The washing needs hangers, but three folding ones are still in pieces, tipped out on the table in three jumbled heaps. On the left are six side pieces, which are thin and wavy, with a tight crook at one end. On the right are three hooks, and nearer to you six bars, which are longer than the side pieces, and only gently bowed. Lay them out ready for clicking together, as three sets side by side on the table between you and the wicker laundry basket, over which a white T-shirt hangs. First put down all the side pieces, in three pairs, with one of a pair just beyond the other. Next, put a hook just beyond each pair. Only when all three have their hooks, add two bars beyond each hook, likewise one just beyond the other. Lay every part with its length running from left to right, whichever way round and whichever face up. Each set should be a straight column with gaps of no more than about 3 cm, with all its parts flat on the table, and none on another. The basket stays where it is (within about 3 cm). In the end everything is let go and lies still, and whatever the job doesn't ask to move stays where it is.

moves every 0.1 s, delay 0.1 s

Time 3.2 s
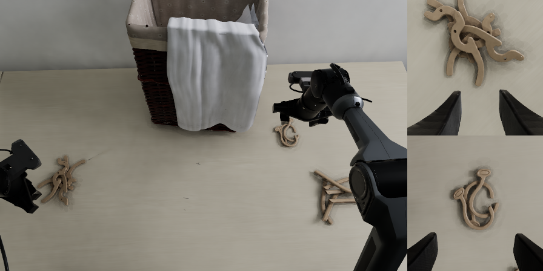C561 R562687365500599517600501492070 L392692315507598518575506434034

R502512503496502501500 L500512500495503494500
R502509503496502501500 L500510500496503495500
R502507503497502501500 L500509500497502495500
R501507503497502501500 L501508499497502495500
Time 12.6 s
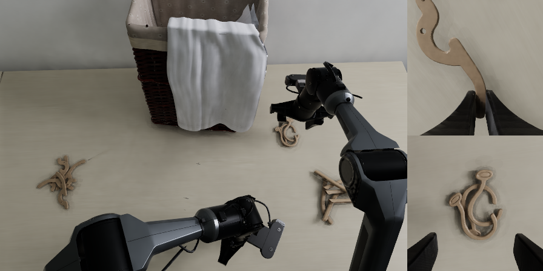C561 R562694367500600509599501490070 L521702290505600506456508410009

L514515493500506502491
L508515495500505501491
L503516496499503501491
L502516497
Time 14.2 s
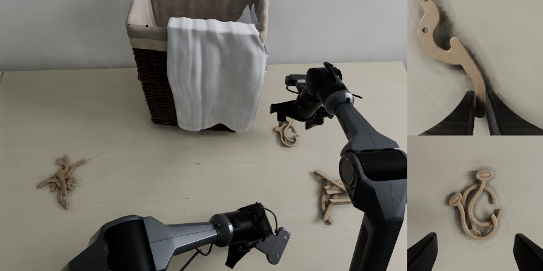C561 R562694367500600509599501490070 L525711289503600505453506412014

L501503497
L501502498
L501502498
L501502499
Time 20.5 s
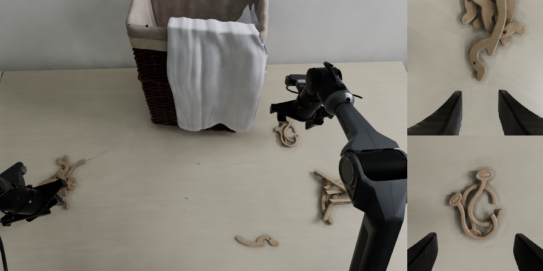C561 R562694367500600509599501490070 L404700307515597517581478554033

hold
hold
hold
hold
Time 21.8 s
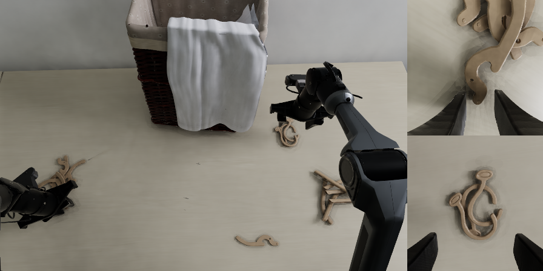C561 R562694367500600509599501490070 L406712310517597519576475560025

L501506499
L501506498
L501505498
L501505498
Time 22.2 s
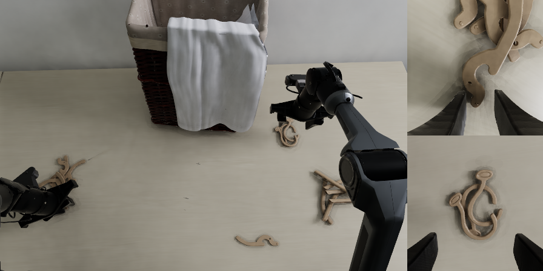C561 R562694367500600509599501490070 L406712311517597520576474559025

L501505497499502501485
L501505497499502501485
L501504497499502501492
L501503497
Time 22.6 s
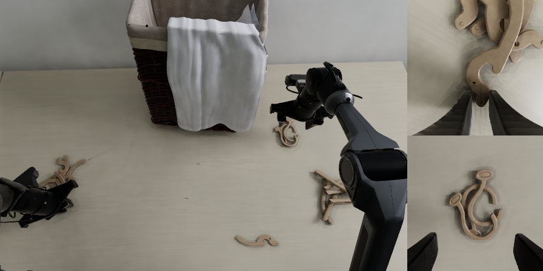C561 R562694367500600509599501490070 L406712311517597520577475559015

L501503497499501501485
L501503497499501501485
L501490496499501500485
L501477496
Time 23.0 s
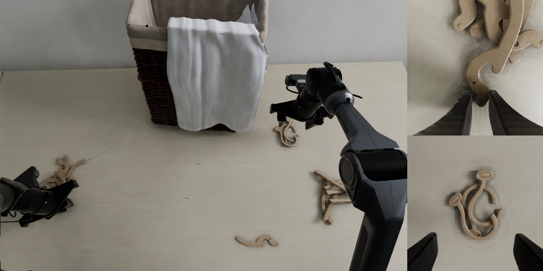C561 R562694367500600509599501490070 L406712311516597520577475559015

L501466496
L500459499
L498469501
L498481500
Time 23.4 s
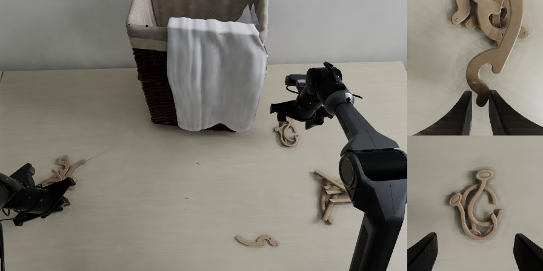C561 R562694367500600509599501490070 L407704310516597518578476558015

L498489501
L498492502
L498492502
L498492502
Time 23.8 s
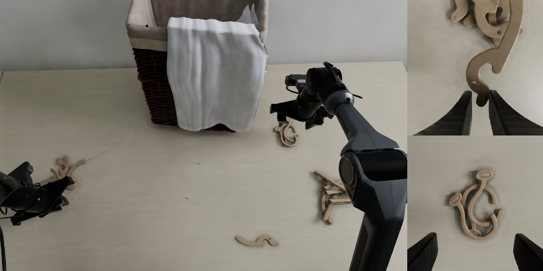C561 R562694367500600509599501490070 L407702310517597517578476558015

L498493502
L499496501
L499498501
hold
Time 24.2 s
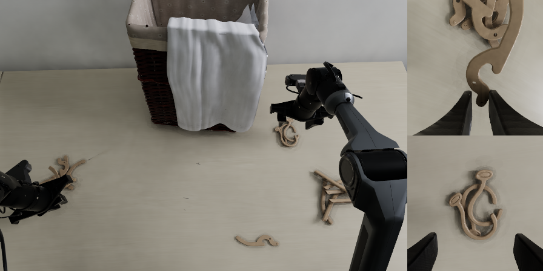C561 R562694367500600509599501490070 L407701310516597519578476558015

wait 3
L515500498501506502490
L530500496501512504490
L541502494501517505490
L544503493501519506490
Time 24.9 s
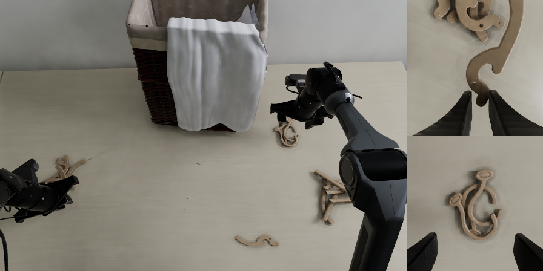C561 R562694367500600509599501490070 L412700310516597518583477552015

L543503494501519506490
L543502495502519506490
L543502495502519506490
L544502494502519505490
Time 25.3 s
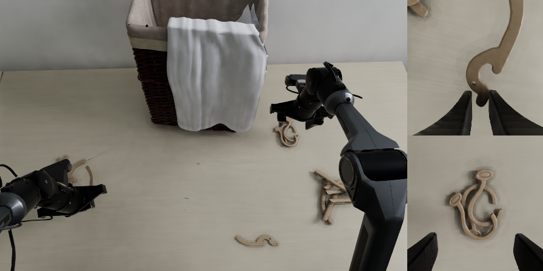C561 R562694367500600509599501490070 L429700308514598515594483529015

L544502494501519505490
L544502494501519505490
L543501495502519505490
L544501497502519505490
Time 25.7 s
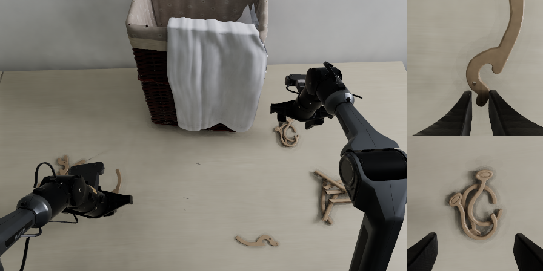C561 R562694367500600509599501490070 L444700306511599513599488507015

L544503497501519505490
L545503496500519505490
L544504494499519504490
L544504493499519505490
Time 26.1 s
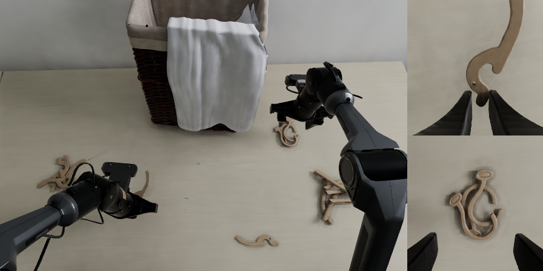C561 R562694367500600509599501490070 L459699306510599513599492485015

L543504492499520505490
L543504492499520505490
L543504492498520505490
L543504492498520505490
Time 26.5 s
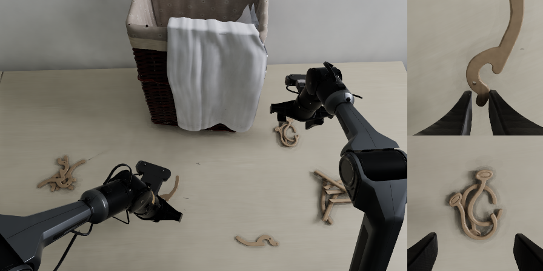C561 R562694367500600509599501490070 L472699305508599511594496466015

L543504492498521505490
L543505491499522505490
L543505491499522505490
L542505491498522506490
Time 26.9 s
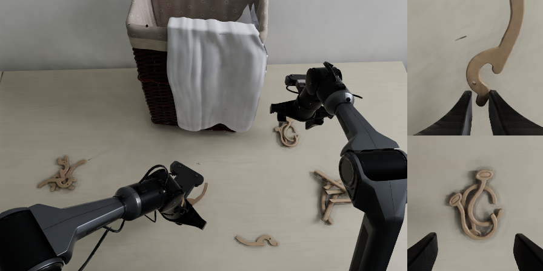C561 R562694367500600509599501490070 L489699303507599509583499444015

L542504491498522505490
L542504491498522505490
L542505491498522505490
L542506491498522505490
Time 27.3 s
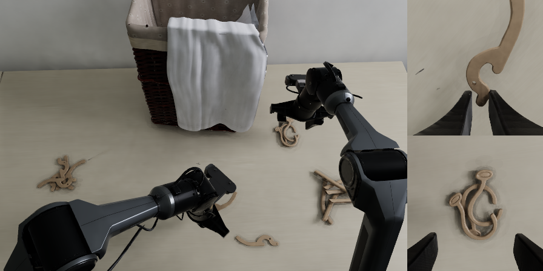C561 R562694367500600509599501490070 L501699302505600506570501429015

L541508491498522505490
L540509491498522504490
L527509492498516504490
L521513492498513503490
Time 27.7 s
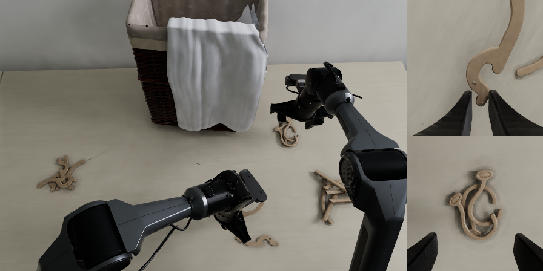C561 R562694367500600509599501490070 L517700301502600505551503414015

L518516493498511503490
L518518494498511502490
L514516494498509502490
L508516494499506502490
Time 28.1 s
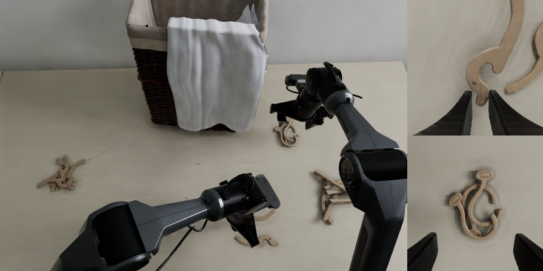C561 R562694367500600509599501490070 L522704300501600504542503409015

L504516494499503501490
L502516495
L502516496
L501516496
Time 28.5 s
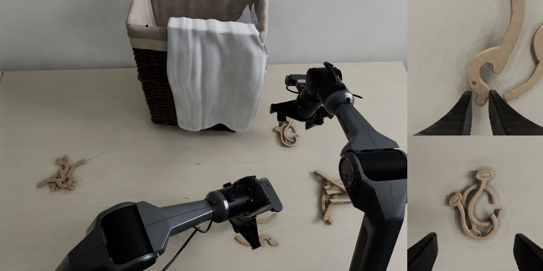C561 R562694367500600509599501490070 L523706300500600503541503409015

L501516496
L501514496
L501513496
L500511496
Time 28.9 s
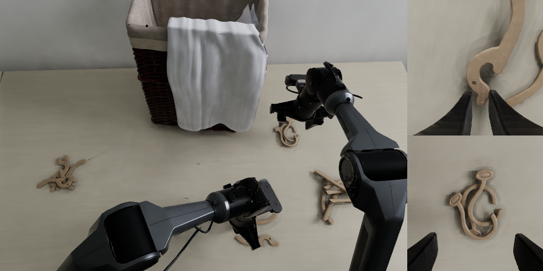C561 R562694367500600509599501490070 L523709300500600503541503409015

L500510496
L500509496
L500509496
L500508496499502501514
